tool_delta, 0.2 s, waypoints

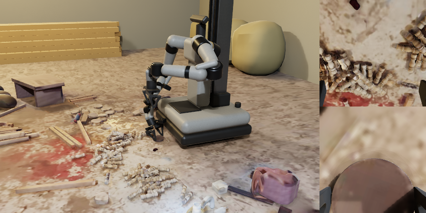R -8 870 1806, 43 86 -27, -56 2 -83, 75. L -47 567 1599, -2 100 -3, 34 -2 -94, 90. Camera 890, 0 34 94, 100 0 0

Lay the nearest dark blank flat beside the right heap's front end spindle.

R502502497499500499514 L500500500500500500499
